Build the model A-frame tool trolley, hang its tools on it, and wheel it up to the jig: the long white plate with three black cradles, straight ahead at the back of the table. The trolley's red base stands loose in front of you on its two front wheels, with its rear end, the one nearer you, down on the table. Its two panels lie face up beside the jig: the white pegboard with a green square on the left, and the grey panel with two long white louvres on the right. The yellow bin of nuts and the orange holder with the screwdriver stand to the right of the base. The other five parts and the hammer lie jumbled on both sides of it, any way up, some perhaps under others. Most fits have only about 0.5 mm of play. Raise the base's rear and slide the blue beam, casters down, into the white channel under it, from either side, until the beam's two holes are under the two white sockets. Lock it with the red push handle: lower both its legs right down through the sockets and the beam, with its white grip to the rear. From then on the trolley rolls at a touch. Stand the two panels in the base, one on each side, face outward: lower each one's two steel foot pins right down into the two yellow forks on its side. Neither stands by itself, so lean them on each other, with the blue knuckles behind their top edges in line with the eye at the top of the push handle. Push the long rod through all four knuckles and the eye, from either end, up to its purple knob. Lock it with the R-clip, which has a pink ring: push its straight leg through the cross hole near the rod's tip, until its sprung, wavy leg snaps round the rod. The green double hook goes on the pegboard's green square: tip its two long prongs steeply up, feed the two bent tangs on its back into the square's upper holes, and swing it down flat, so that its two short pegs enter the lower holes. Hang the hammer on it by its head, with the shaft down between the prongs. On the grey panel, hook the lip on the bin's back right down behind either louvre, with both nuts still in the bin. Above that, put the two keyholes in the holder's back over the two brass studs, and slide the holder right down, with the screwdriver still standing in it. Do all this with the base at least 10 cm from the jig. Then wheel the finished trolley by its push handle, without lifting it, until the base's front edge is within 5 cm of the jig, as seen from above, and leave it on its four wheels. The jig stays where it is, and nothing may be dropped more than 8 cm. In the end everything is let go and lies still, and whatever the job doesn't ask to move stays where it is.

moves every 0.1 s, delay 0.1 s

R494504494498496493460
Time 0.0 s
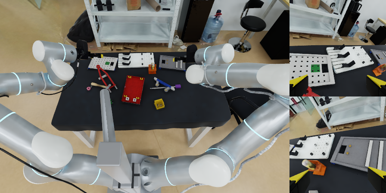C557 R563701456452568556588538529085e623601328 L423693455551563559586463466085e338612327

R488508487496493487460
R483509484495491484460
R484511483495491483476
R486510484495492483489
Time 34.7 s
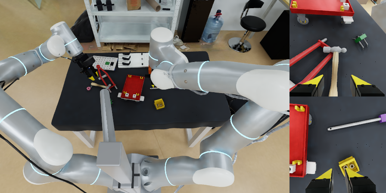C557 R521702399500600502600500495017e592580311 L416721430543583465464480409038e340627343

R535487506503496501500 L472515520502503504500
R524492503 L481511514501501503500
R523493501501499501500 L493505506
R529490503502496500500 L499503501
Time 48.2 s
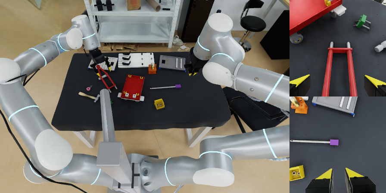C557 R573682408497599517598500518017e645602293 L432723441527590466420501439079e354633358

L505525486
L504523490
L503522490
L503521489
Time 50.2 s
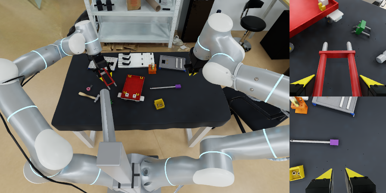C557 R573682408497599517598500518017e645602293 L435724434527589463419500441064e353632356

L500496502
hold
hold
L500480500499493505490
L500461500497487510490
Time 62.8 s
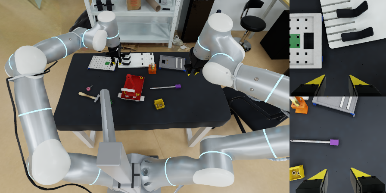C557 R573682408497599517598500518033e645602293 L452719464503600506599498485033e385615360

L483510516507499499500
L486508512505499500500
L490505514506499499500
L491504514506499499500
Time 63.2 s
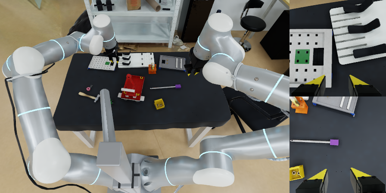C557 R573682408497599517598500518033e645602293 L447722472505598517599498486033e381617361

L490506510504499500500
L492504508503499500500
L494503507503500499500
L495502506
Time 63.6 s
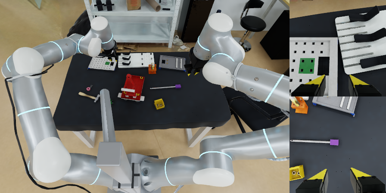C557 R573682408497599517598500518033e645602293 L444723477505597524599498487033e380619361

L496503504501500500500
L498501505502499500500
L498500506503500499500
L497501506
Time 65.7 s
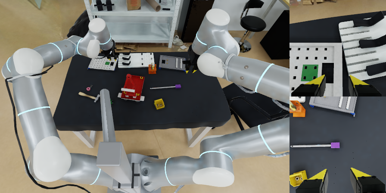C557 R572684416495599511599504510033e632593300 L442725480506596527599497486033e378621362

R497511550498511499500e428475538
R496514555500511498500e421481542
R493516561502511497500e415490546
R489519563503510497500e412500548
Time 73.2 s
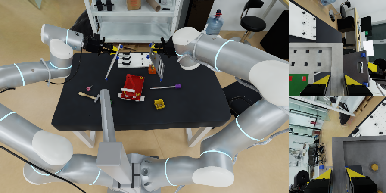C557 R513662440422541547541591490019e601583313 L461667439590540515541409498019e337615330

R487495470500500513490 L511496474497501489490
R485500474500500513490 L512498477497501489490
R483503477501501514490 L513497480498500487490
R491506485499500509490 L510500485498500491490
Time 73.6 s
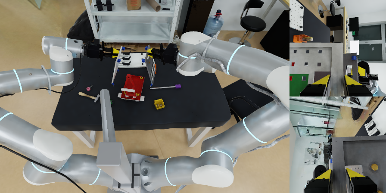C557 R506660429416523548522597493019e613586312 L465665431596524514524403501019e333618327

R492508491499500508490 L511502489498501493490
R488509493500500509490 L510501495498501492490
R491512494499501507490 L509504495497501493490
R494512497499501504490 L509506496498501495490
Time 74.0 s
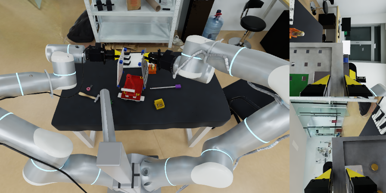C557 R502662425413512549510599493019e616589315 L468665428598513513513401504019e331622328

R492510496 L508506497499500497490
R492509497499500502490 L507506498499500497490
R493507497 L507505497
R495507498 L506506498
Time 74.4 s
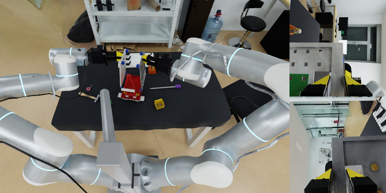C557 R499665424413509549506600493019e616590317 L471666427599509513509400504019e330625331

R495506498500500501490 L505505498499500498490
R494505498 L505505498
R496506498 L505505498
R496505498500499501490 L504504499499501499490
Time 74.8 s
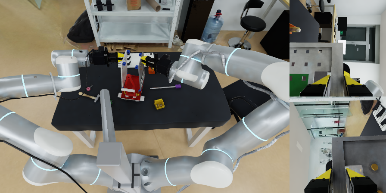C557 R497667424413508549505600493019e615590319 L472668427599507513507400505019e330628332

R497503498 L502503499
R499503499 L500502500
L499502501
L499502501
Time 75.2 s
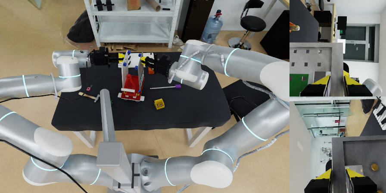C557 R497668424413507549504600493019e614591319 L473668427599507512506400505019e330629333

L499503501
L499502500
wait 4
L501502500
L501504499
L501504499
L500502500
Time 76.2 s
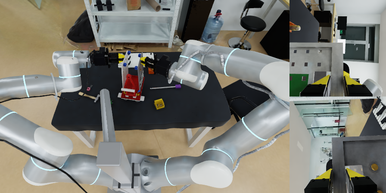C557 R496668423413507549504600493019e614591319 L473669427599507512506400506019e330629333

L501504500
L501506500
L500507500
L500506500
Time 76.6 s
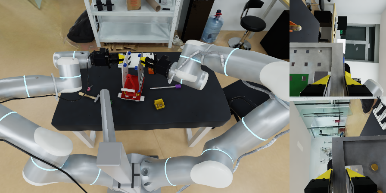C557 R496668423413507549504600493019e614591319 L473670427599507512506400506019e330630334

L500506500
L500506500
L500504502
L501503504
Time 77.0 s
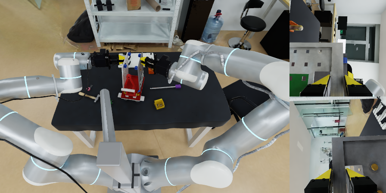C557 R496668423413507549504600493019e614591319 L473672427599507512506400506019e330631334

L501501504
L501500502
hold
hold
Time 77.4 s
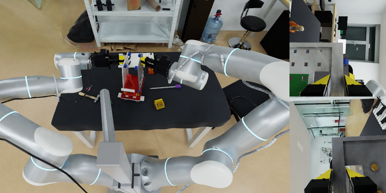C557 R496668423413507549504600493019e614591319 L474673427599507512506400506019e330632335

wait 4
L499500498501500500490
L499501496502500499490
L499501496
L499501495502500500490
L500501494
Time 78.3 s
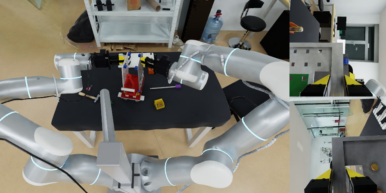C557 R496668423413507549504600493019e614591319 L473673427599506513505400503019e329632335

L499501494501500500490
L499501494502500500490
L499502493
L499501495501500499490
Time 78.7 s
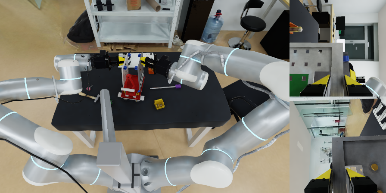C557 R496668423413507549504600493019e614591319 L473673425599505513505400500019e328633334

L499502496
L500504498
L500503498
L500502498
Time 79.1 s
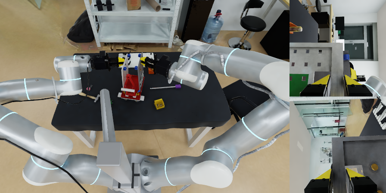C557 R496668423413507549504600493019e614591319 L473674425599505513505400499019e328633333

L500501498
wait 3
R500501500
R499502501
R499502501
hold
R500502501
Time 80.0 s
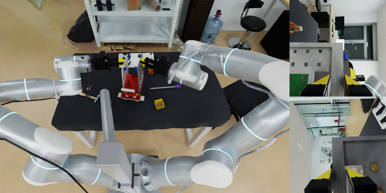C557 R496669423413507549504600493019e614591320 L473674424599504513505400499019e328634333

R500504501
R501505501
R501506501
R501507501
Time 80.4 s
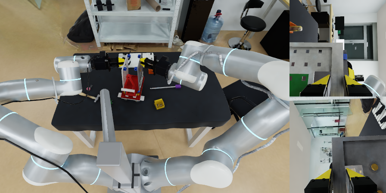C557 R496670423413507548504600493019e614591321 L473674424599504513505400499019e328634333

R501506501
R501504503
R501502504
R502501504
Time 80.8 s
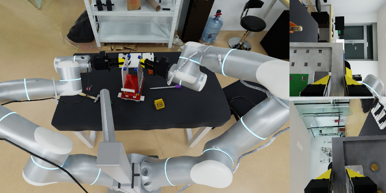C557 R496672424413507548504600493019e613591322 L473674424599504513505400499019e328634333

R502499503
R501499502
R501499502
R501499502
R501499502
R501499502
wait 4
R500501498
R499502495502500500490
R499502493503500499490
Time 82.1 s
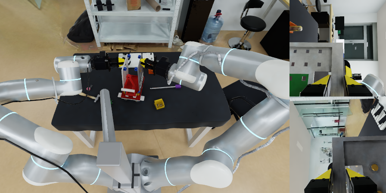C557 R496672424413507549504600494019e613591322 L473674424599504513505400499019e328634333

R500502493502500500490
R499503493502500500490
R499503493502500500490
R500504495
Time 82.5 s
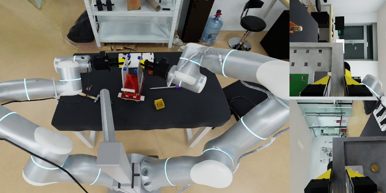C557 R496672422413505549505600498019e614591322 L473674424599504513505400499019e328634333

R500505497
R500504498
R500504498
R500503497
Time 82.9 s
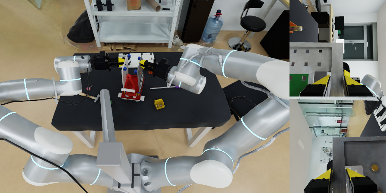C557 R496673422413505549505600499019e614592322 L473674424599504513505400499019e328634333

R500503497
R500502498
R500502498
R500502498
R500502498
R500500500
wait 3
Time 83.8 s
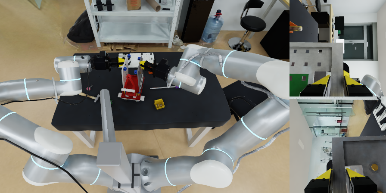C557 R496673421413505549505600499019e614592322 L473674424599504513505400499019e328634334

R498500500500500499490 L502501500500500502490
R496500501500500498490 L504501500
R494500501500500497490 L505501499501500503490
R494500501 L504501500
R494500500500500497490 L505501499500500503490
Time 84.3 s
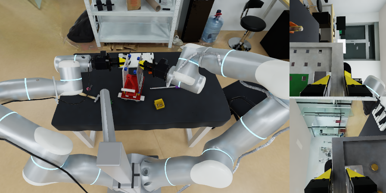C557 R494673422413507549507600498019e613591322 L474674424599507513507400499019e329633334

R494500501500500497490 L505501500500500503490
R493500501500499497490 L506501499501500503490
R495500501500500497490 L505501500500500503490
R495500500 L505501499500500503490
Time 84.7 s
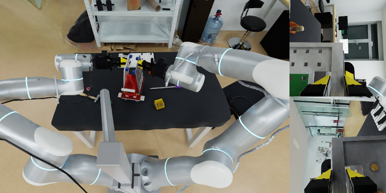C557 R492673422413511549511599498019e610590322 L476674423599511513511401498019e330631335

R494500500500500497490 L505502500500500503490
R494500501499500497490 L505501500500500503490
R494500501 L504501501
R494501501500499497490 L504501501501500503490
